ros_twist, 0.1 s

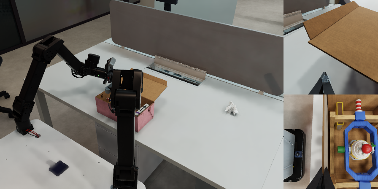R 292 -24 93, 2 59 -81, 100 0 2, 2. L 512 138 85, 47 -85 -24, -87 -49 0, 0. Camera -411 -663 833, 67 48 -57, 58 -81 0

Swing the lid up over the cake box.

right_twist: {linear: {x: -0.004, y: -0.001, z: 0.000}, angular: {x: -0.03, y: -0.03, z: 0.01}}
right_gripper: {position: 0.000}
left_twist: {linear: {x: 0.000, y: 0.000, z: 0.000}, angular: {x: 0.00, y: 0.00, z: 0.00}}
left_gripper: {position: 0.000}
